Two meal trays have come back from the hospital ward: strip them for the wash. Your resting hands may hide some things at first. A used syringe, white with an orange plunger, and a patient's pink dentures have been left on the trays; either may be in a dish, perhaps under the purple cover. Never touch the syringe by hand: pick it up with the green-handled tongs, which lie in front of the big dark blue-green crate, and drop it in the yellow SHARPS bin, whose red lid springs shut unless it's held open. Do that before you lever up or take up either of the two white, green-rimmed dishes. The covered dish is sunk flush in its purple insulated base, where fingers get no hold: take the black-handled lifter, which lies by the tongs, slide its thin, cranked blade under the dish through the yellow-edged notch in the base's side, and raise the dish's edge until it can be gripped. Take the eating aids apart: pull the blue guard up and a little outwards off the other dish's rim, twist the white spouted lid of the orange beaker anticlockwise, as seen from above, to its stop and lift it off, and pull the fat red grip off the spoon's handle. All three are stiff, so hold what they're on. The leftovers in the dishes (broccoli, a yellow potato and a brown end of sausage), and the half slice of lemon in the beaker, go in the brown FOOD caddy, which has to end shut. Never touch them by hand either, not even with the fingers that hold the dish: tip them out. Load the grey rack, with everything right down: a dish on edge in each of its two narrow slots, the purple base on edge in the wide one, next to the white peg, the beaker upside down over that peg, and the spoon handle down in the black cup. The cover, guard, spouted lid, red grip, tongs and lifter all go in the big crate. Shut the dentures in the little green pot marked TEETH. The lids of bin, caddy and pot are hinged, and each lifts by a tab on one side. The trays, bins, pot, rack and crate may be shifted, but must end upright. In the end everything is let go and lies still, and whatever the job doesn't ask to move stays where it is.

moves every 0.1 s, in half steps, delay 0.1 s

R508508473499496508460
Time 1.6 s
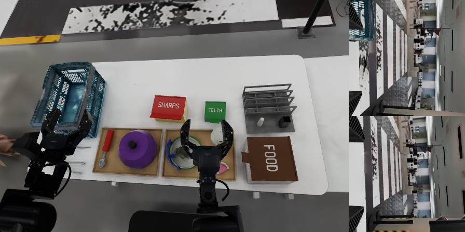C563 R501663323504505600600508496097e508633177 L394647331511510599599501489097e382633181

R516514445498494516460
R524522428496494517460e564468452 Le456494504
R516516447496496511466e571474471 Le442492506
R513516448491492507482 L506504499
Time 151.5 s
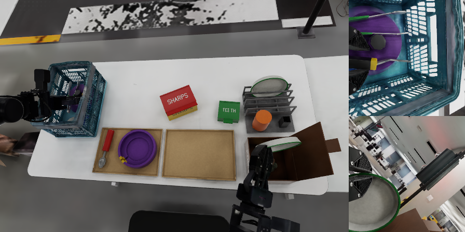C563 R543667294532492594574565481005e544626184 L361701368521582553597488479034e344592269

hold
hold
hold
hold
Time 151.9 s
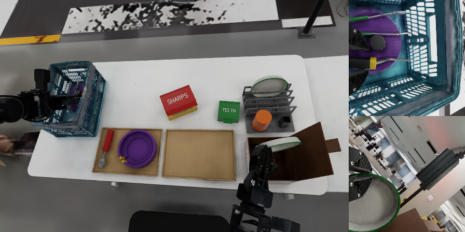C563 R543667294532492594574565481005e544625184 L361701368521582553597489479034e345592270

hold
hold
hold
hold
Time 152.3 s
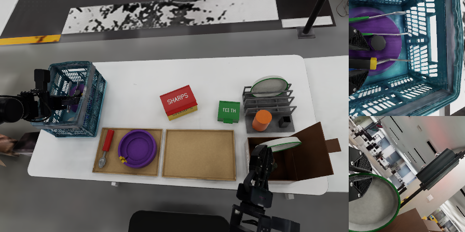C563 R543667294532492594574565481005e544626184 L361701368521582553597489479034e344591269

L500470500
L500440500
L499422504
Re486502486 L505448505
Re483502482 L505448505
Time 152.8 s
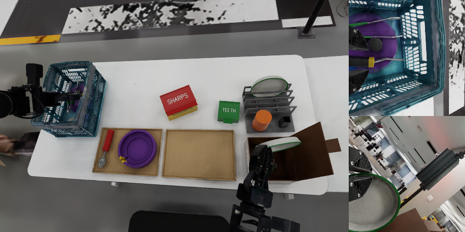C563 R542667294531492595574565481005e544626183 L360691368521582553597489479034e339585267

R504500497 L504438499
L501420506
L505448505
L508448503
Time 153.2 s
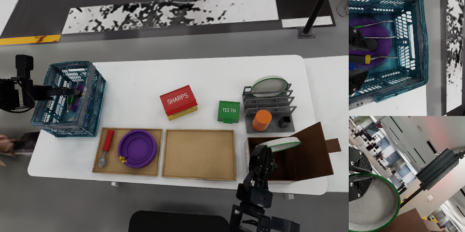C563 R542667294532492594574565481005e542626181 L361679368521582553597489479034e335579264

Re484502486 L514440496498500500500
Re484502486 L514430502
R504502497 L537448492495504497509
L554464482491506495509
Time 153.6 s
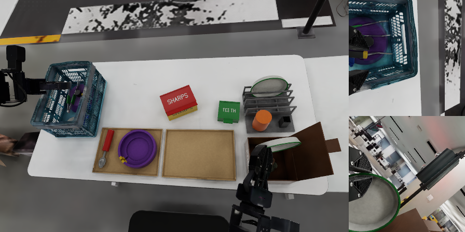C563 R542667294532492594574565481005e541626180 L363670367522583551597488479035e333575263

L551474487493506497507
L556486484492506497500
L563496475490506497500
L575496473489508496500
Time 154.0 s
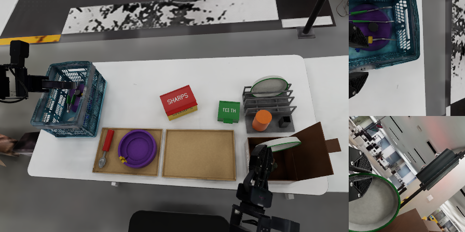C563 R542667294532492594574565481005e541626180 L373666362525586545596484477042e334572264

L546496485493506497500
R505480519499502508496e505494495 L544500481492504499500
R512462541496504515496e520488499 L552502468488504500500
R516442552499506518496 L569502462486508500500
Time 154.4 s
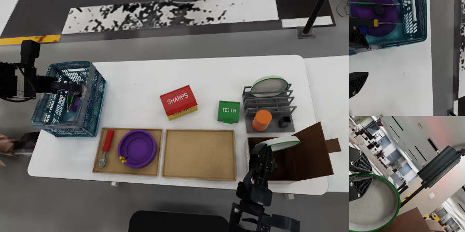C563 R543666296533495594571567479005e541625180 L384666357528588538595480475042e336572267

R509460531499502510496 L543500479492504501500
R510480539499502510496 L537506476492504501500
R519494558496502515496 L541514462488504502500
R523482575501502518496 L555518449484506502500
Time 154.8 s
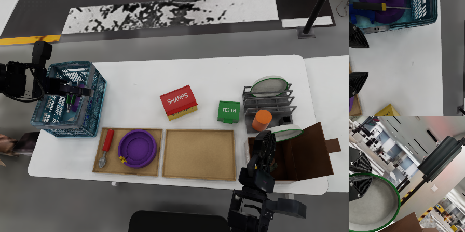C563 R546661306536502593562574475005e545624183 L394667350529591529594478474042e339572270

R515482550501502510496 L536514466488504502500
R513488549499502510496 L523524466488502504500
R519494560498502514496 L520536457487500508500
R525484575500504516496 L528544443483502509500
